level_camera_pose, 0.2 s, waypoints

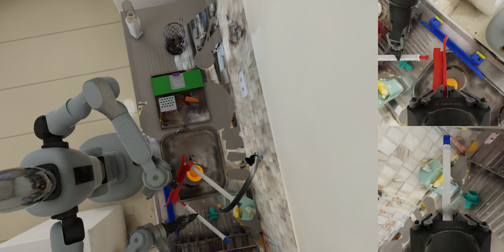R 48 1277 -318, 81 55 21, -27 66 -70, 18. L -52 1210 -155, 21 95 -24, -76 31 57, 7. Camera 1456, 1 100 9, 100 -1 0
R512819170581555521473566430018 L487803211521595476424531557007

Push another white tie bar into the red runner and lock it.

R511819171581555520473566430000 L487803211521595476424531557000
